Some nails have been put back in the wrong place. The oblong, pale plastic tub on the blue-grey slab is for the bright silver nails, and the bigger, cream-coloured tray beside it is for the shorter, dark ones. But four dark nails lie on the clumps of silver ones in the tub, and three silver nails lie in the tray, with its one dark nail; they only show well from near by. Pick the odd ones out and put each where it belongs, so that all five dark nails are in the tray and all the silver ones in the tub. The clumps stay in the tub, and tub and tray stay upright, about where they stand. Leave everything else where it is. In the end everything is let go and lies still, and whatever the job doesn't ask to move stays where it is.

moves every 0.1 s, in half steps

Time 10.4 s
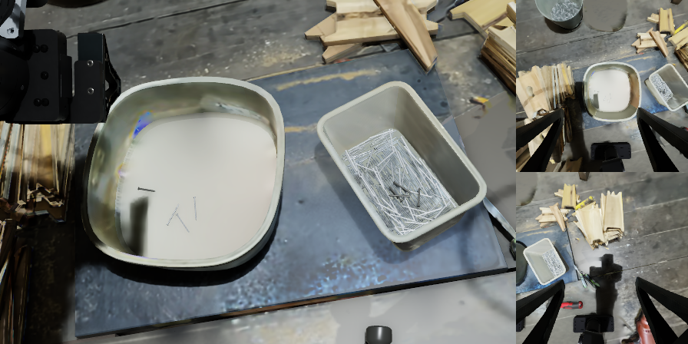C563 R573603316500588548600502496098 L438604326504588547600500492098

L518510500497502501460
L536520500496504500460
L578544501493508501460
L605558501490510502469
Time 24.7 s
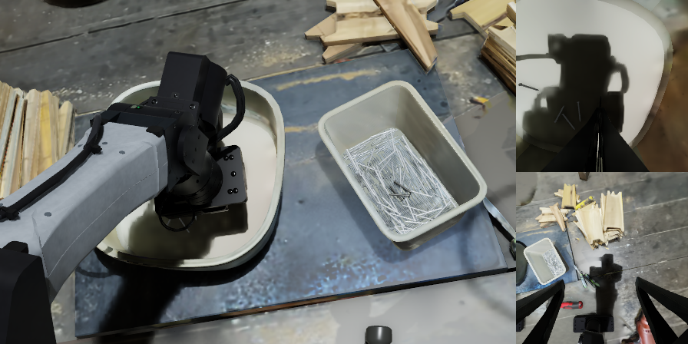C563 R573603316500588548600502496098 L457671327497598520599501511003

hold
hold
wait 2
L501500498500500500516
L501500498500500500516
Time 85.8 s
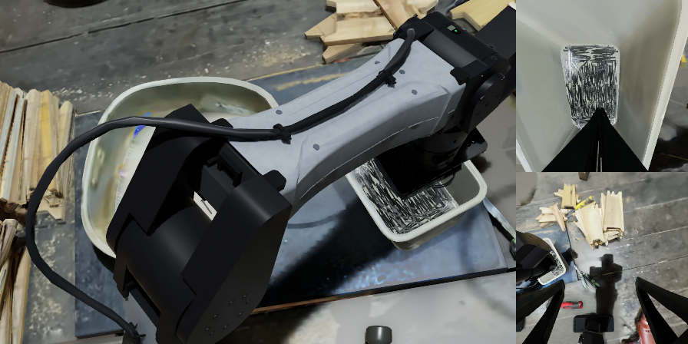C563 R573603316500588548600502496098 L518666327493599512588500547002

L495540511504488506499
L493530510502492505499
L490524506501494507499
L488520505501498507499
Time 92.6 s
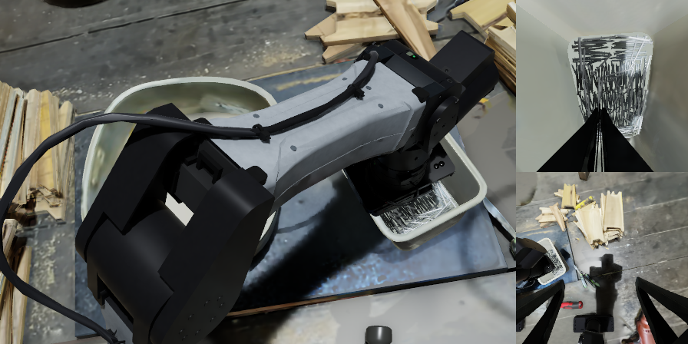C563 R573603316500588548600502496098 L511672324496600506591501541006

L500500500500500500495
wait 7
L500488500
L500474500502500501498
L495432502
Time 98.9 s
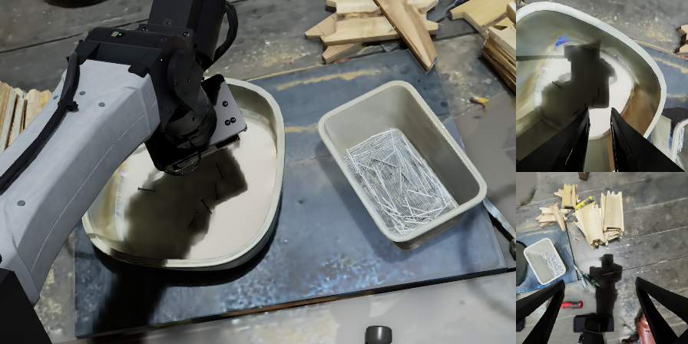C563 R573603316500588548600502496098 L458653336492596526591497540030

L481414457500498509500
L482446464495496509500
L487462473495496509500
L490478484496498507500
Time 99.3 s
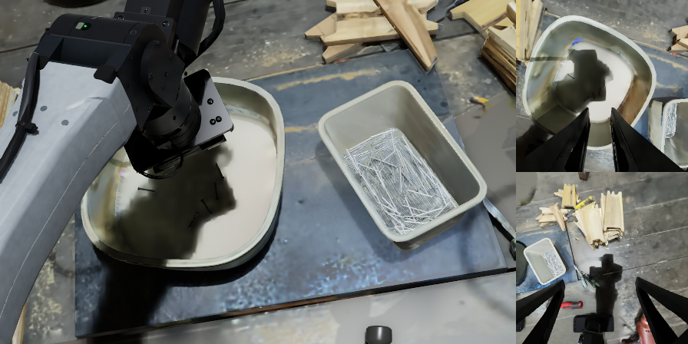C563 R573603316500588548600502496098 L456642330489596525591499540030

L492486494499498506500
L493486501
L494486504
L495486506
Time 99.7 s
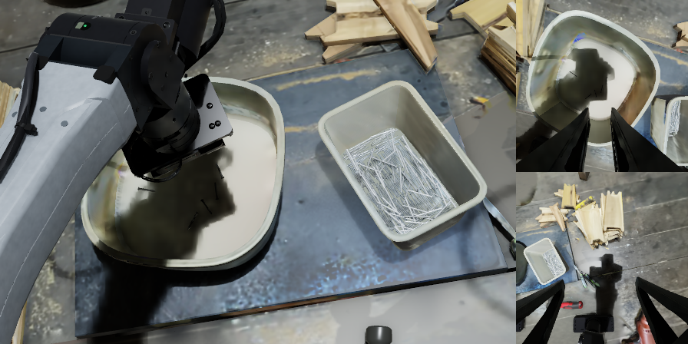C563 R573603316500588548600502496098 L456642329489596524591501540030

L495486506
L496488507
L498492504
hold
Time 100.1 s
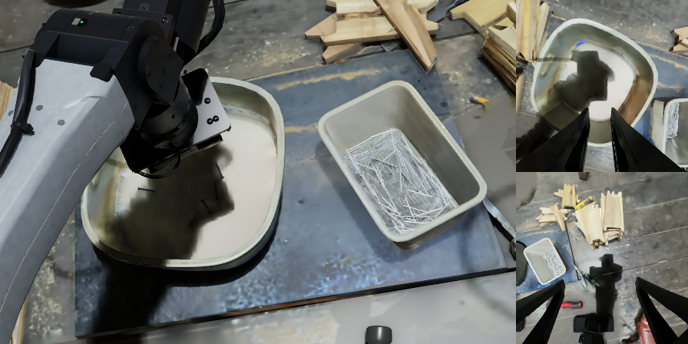C563 R573603316500588548600502496098 L455641329487596525591501541030

hold
hold
hold
hold
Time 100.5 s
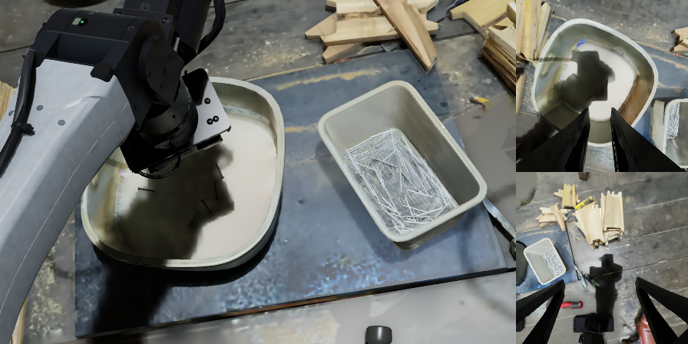C563 R573603316500588548600502496098 L455640329487596525591502541030

hold
hold
hold
hold
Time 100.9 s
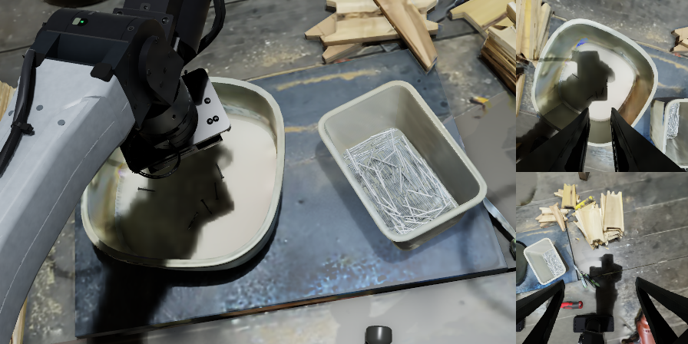C563 R573603316500588548600502496098 L455640329487596525591502541030

hold
hold
hold
hold
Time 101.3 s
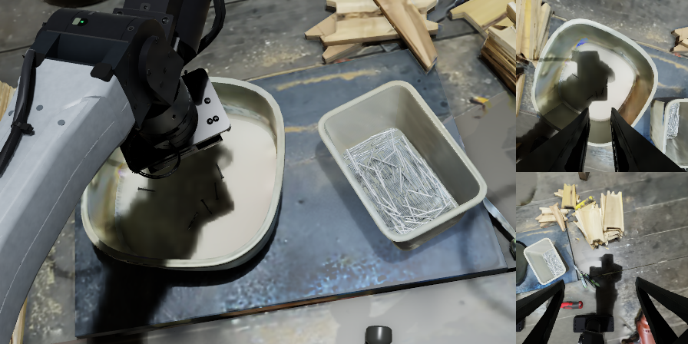C563 R573603316500588548600502496098 L455640329487596525591502541030

done
